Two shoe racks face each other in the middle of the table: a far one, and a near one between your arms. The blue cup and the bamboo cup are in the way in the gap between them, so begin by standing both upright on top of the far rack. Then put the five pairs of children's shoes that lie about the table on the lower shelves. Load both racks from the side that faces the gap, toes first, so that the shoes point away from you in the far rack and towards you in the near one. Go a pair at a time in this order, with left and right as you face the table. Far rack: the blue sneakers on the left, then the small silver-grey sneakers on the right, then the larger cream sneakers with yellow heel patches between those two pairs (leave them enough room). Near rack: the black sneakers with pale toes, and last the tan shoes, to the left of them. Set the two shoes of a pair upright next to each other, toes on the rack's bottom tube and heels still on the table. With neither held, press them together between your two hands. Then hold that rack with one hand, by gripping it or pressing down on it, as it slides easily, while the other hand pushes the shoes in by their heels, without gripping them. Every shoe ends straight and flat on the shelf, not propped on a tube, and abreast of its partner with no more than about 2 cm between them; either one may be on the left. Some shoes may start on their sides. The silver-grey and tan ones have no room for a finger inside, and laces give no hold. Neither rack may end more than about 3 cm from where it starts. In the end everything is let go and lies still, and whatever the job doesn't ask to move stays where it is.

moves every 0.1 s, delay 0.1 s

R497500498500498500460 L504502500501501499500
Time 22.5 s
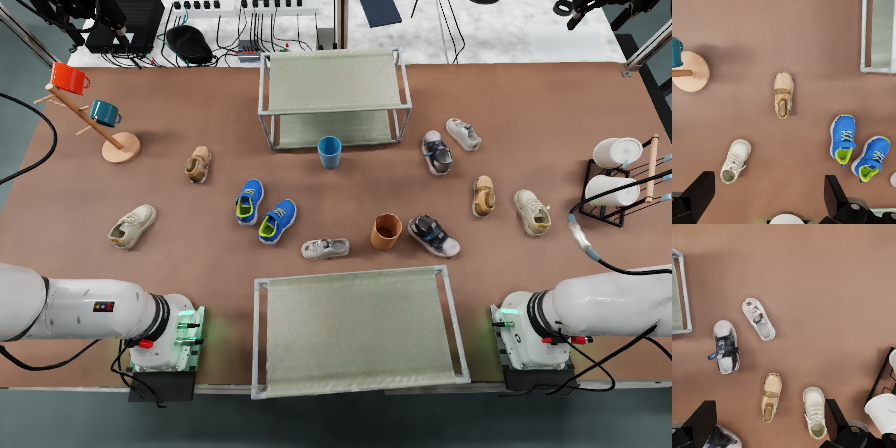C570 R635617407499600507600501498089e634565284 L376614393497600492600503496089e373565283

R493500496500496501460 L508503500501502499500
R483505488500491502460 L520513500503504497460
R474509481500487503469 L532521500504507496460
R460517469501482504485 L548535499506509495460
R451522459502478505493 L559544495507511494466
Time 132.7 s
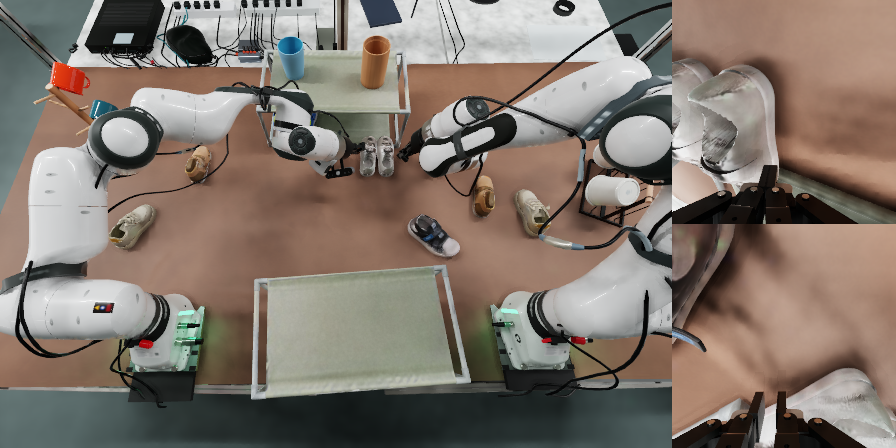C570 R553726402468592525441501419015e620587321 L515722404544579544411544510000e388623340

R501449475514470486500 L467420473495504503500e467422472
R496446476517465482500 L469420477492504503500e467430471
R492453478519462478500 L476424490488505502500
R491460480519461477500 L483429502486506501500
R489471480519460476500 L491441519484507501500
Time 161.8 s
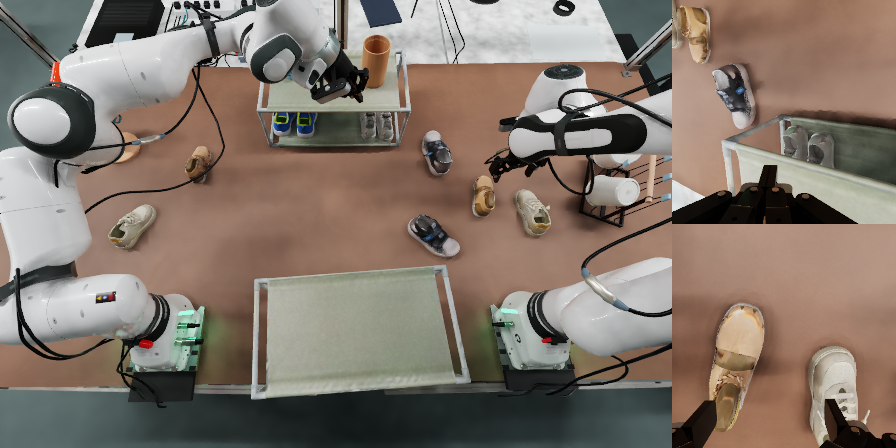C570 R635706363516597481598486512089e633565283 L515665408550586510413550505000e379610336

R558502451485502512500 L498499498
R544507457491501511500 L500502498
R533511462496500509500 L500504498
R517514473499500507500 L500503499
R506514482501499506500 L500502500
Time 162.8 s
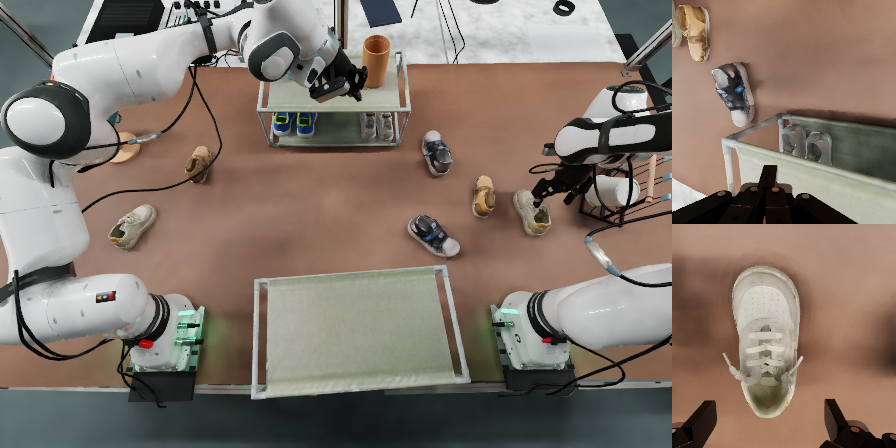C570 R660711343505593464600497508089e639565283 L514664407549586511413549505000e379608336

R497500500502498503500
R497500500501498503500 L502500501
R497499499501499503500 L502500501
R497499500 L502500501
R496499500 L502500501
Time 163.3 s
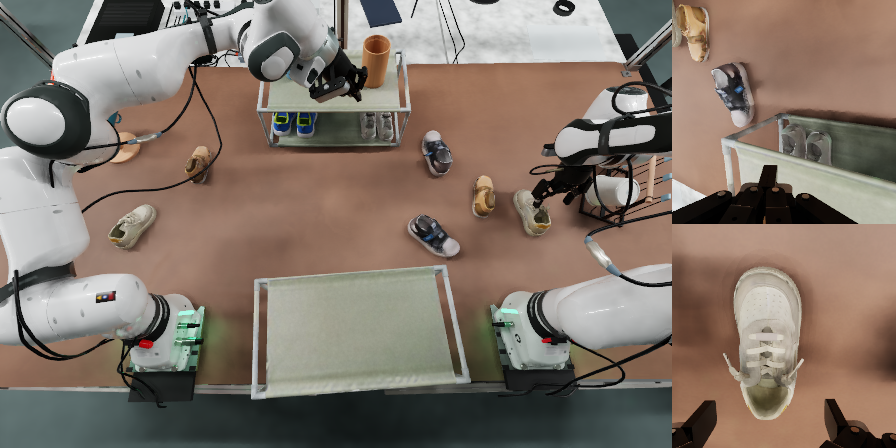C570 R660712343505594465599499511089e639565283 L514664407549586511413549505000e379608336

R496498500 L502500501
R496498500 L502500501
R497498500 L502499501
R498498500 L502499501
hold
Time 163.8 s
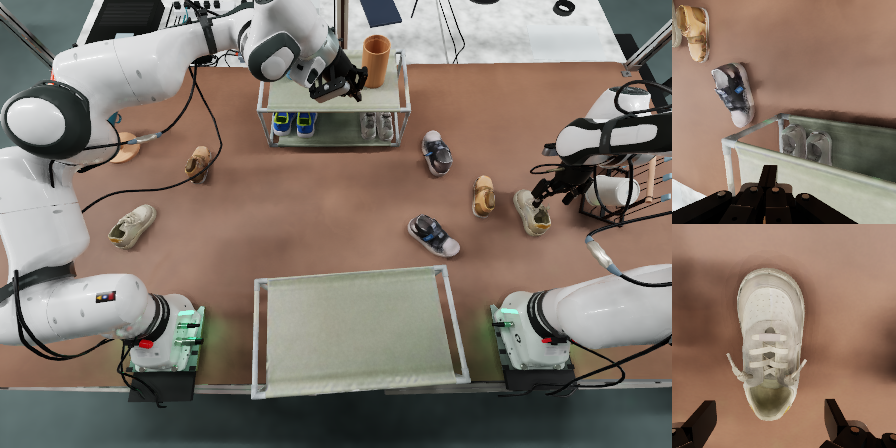C570 R659711343503594466599500510089e639565282 L514664407549586511413549505000e379608336

hold
hold
hold
hold
hold
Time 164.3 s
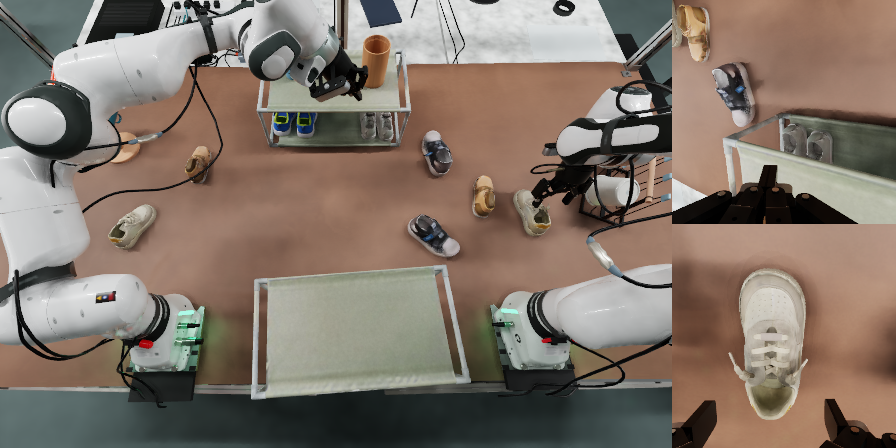C570 R659711343503594466599500510089e639565282 L514664407549586511413549505000e379608336

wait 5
R501506497
R501511495
R501526490
R502540488
R504546487
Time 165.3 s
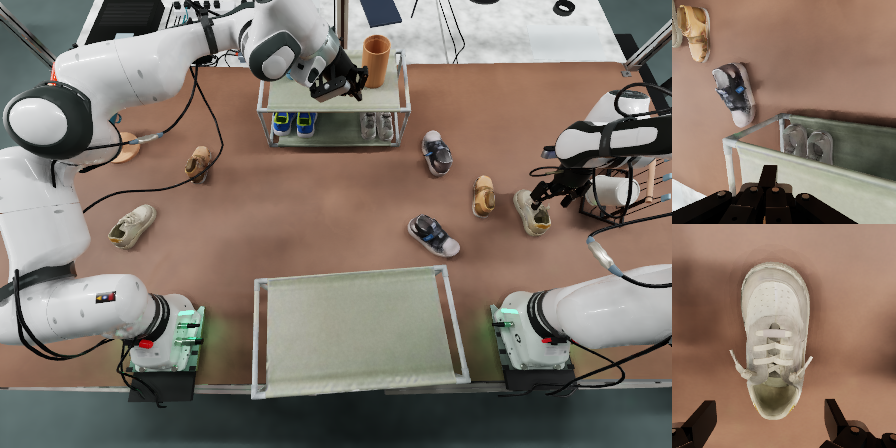C570 R658713341502594466600501509089e639565282 L514664407549586510413549505000e379609336

R507547487
R509540491
R509533495
R508522499
R507515502
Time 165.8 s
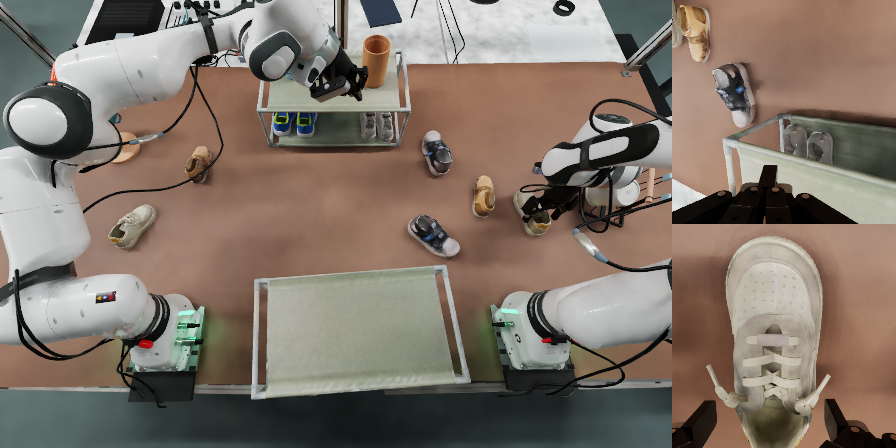C570 R658726336502594466600502509089e637567291 L514664407549586510413549505000e379609336

R506510503
R505507504
R505507504500499499460
R505507504500499499460
R505506503500499498460
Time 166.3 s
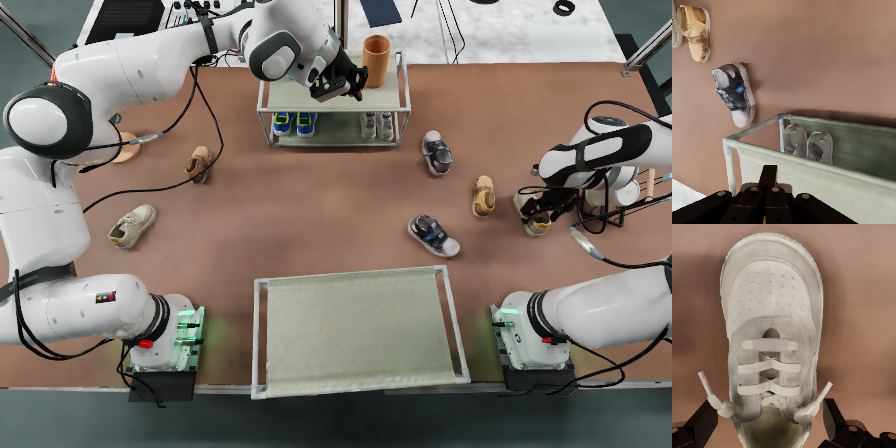C570 R658727336502594466600501509079e636568293 L514664407550586510413549505000e379609336

R505506503500500498460
R504505502500500498460
R504505503500500498460
R504505502500500498460
R504505502
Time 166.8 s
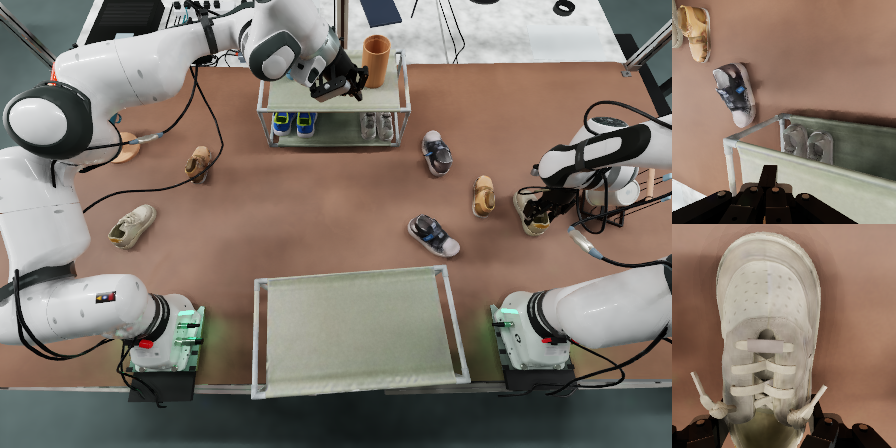C570 R659727336502594466600501510063e636568293 L514664407550586510413549505000e379609336

R504505503
R504505503
R504505502
R504501503
R504497502
R504486502
R504475502
R504464502
R503454501
R501455500
R500460499
R500470497
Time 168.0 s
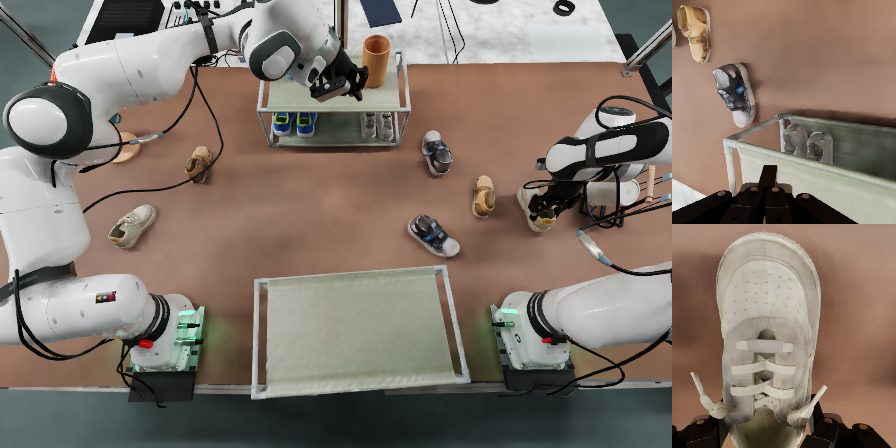C570 R659720338503594465599501511063e638566287 L514664407550586510413549505000e379609336

R501479495
R502485494
R502489493
R502489493
R502489493
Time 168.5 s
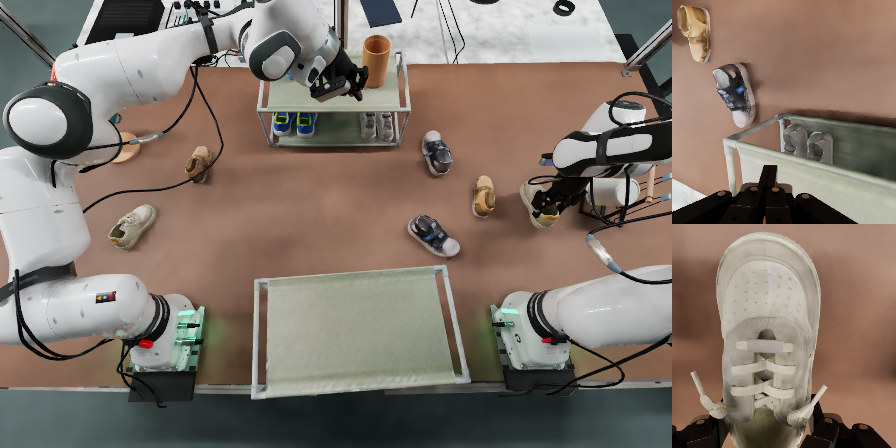C570 R659716338503594466599501511063e639565282 L514664407550586510413549505000e379609336

R501489495
R498491498
R496494499
R496497500
R497500500
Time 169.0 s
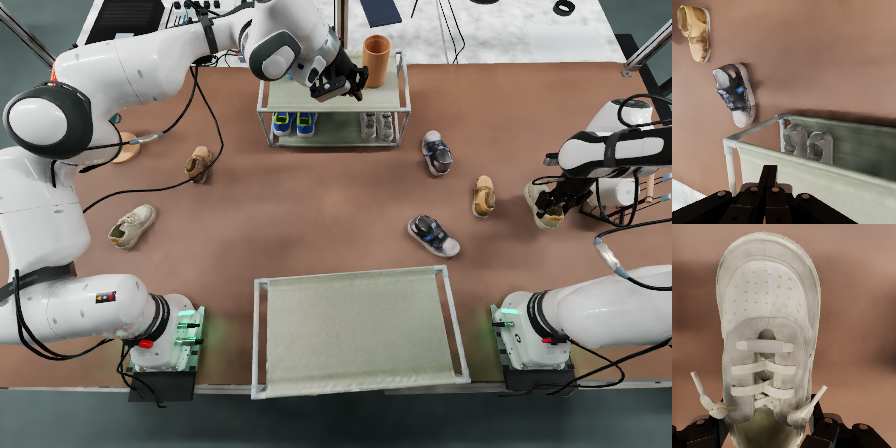C570 R660714337503594466600500509063e641564279 L514664407550586510413549505000e379609336

hold
R501502501
R502502502
R503502502
R503502501
R502502502
R502502502
R502502502
R502502502
R501496502
R501491502
R492478504
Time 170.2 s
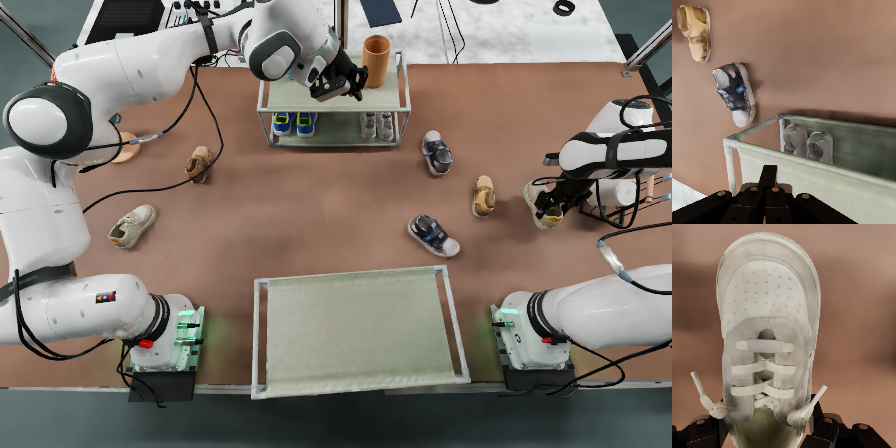C570 R659713336503594466600500510063e641564277 L514664407550586510413549505000e379609336

R482465506
R459455512
R440449516502501501490
R422452519502502502490
R410458520502503503490
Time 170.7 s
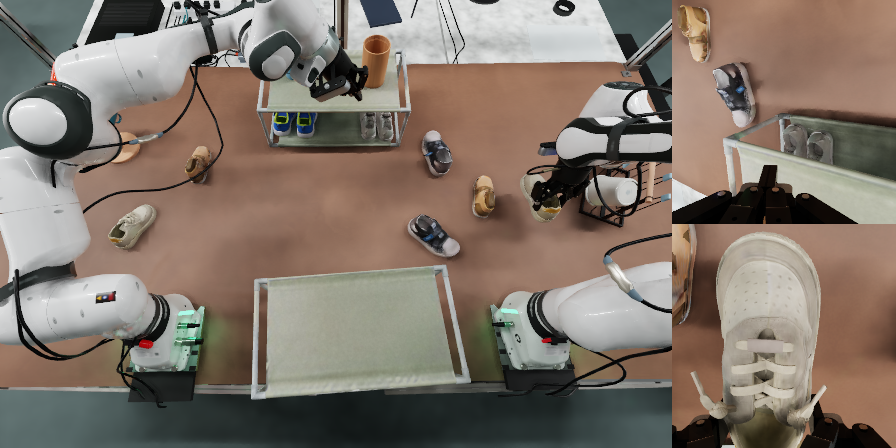C570 R650703340506593465599497510063e641563273 L514664407550586510413549505000e379609336

R406468520501503504490
R405476520501503503490
R406484521500503503490
R407490522499503502490
R408499525498502501490
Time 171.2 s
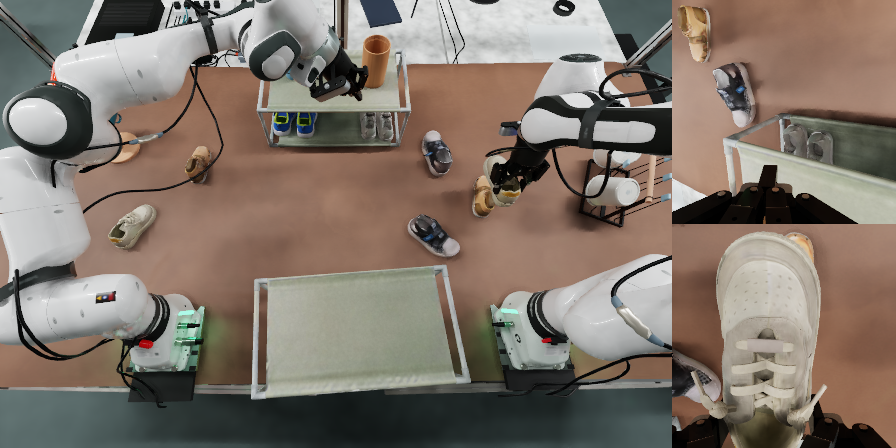C570 R612692348502595469600500507063e636563273 L514664407550586510413549505000e379609336

R407507526497502501490
R408518527497503501490
R408527528497503501490
R415543528497503501490
R421555527498503501490
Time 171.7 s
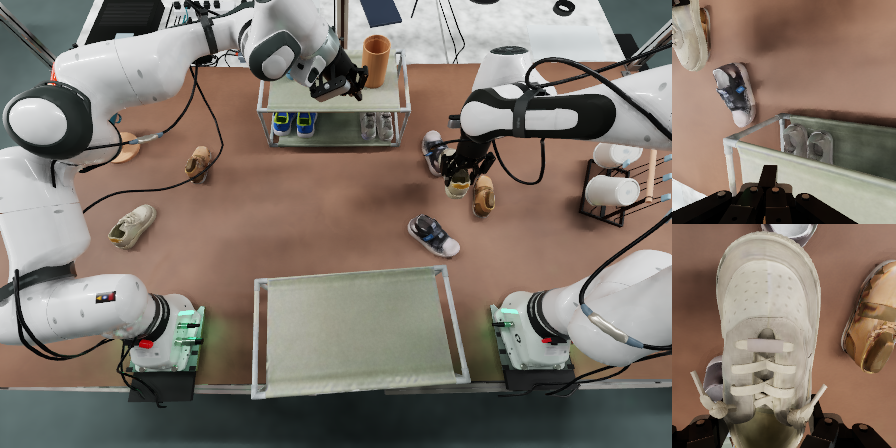C570 R582696355502595468600500505063e623566285 L514664407550586510413549505000e379609336

R438565522498503501490e452536557
R453570518498503501490e460537553
R470561512498503502490
R481549509498503503490
R488533507499503504490
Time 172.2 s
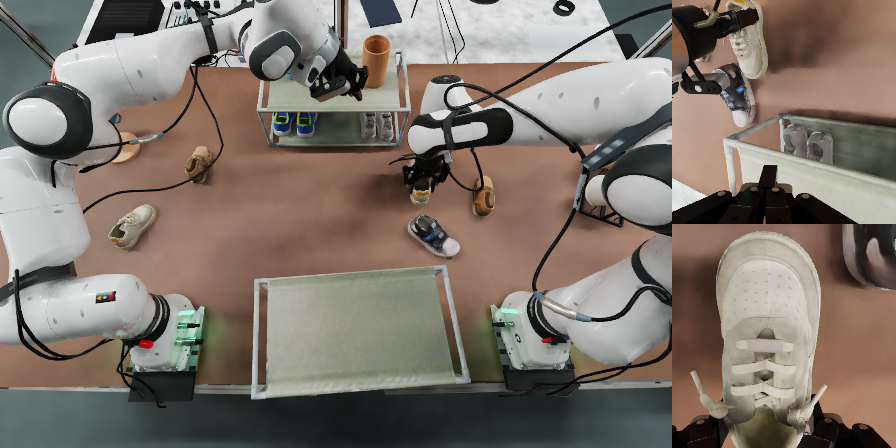C570 R565719360504594467600497505063e607577302 L514664407550586510413549505000e379609336

R489521506499503504490
R489513504499502505490
R489510503499501505490
R489508503499501505490
R489508503499501505490
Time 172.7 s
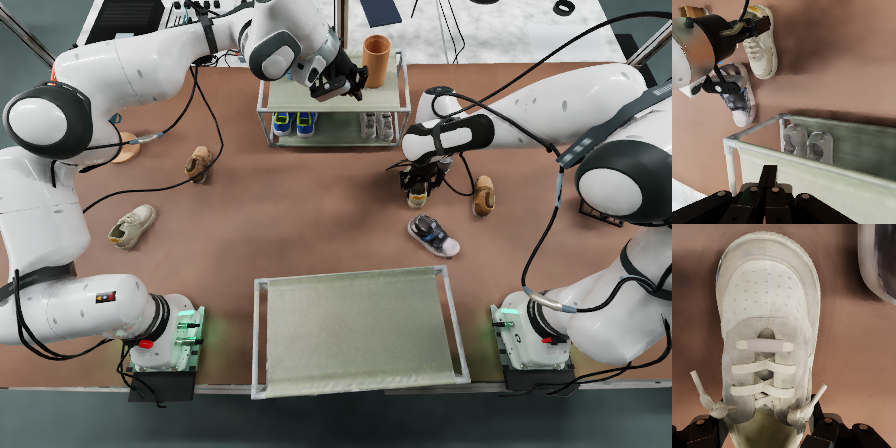C570 R564727361504594467600497503063e603582307 L514664407550586510413549505000e379609336

R489508503499501505490
R489508503499501505490
R489507503499501505490
R490507503499501504490
R489507503500500504490
R489507503500500504490
R489507503500500504490
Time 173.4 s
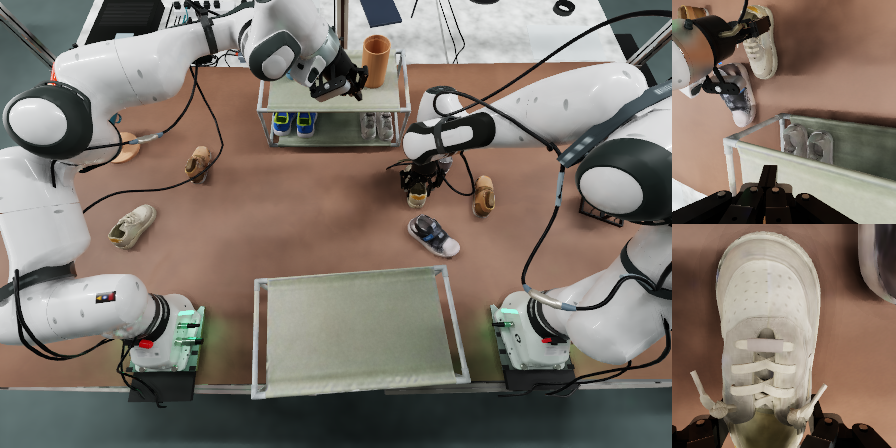C570 R564727361503594466600498503063e604582307 L514664407550586510413549505000e379609336

R490507502500500503490
R490507502
R490507502
R490507502
R490507502500500502514 L497497498
R490507502500500502511 L494493497
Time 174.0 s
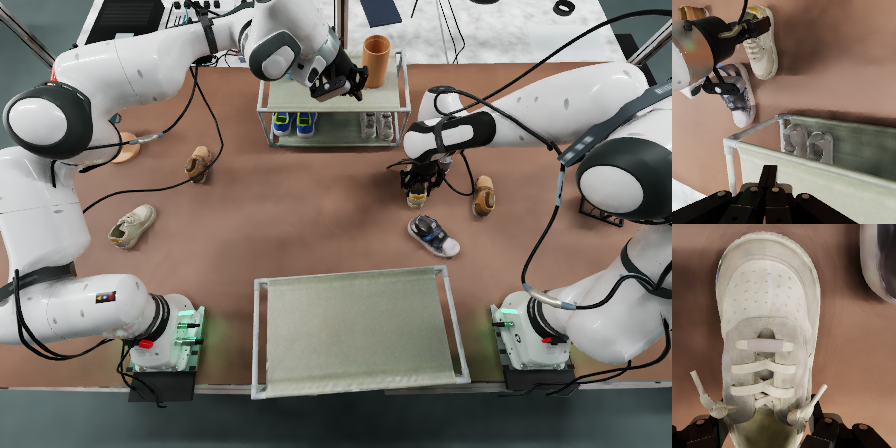C570 R564727361502594466600499503063e604582308 L514664407550586510413549505000e379608336

R490507502500500502511 L481487491500500500540
R491506502500500502506 L469484485500500500540
R497498503 L449483476497495501540
R501488504 L434485469494489502540
R503472508 L420489461490482504540
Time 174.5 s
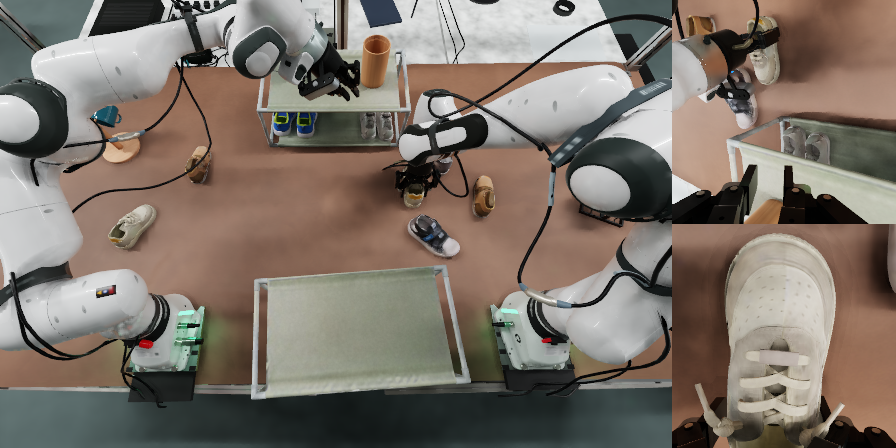C570 R561730362501594467600500502075e603584309 L507659404552585509414552504032e369605334

R504460510 L412493455488477505540
R506455506503500500514 L408497452486474506539
R509454501507500500514 L408500452486472506527
R514454489517501498513 L408503455486470506514e444457427
R519455479526501497500 L410504457486469505500e448465425
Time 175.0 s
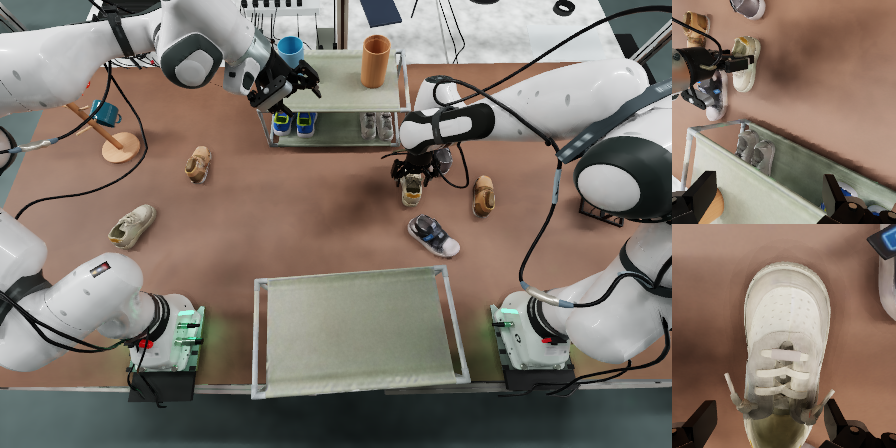C570 R558722368498596471600503502088e605581306 L475654388547588509416548473088e342593318

R522460468531502496500 L411505459486468505500
R523463459533503497500 L413505461486468505500
R523472461526503499500 L414505462486467504500
R522481467519502501500 L416503463486467503500
R521487477510502501500 L418500462486467501500
